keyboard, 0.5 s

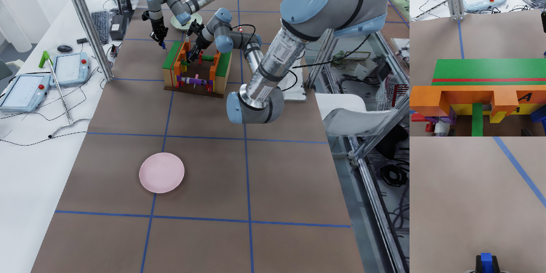R -279 958 1402, 0 100 0, 68 0 73, 14. L -85 872 1147, -56 82 12, 20 0 98, 80. Camera 1026, 0 82 58, 100 0 0

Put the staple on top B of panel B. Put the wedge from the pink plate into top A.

R> x14 L> a4 f1 w3 l2
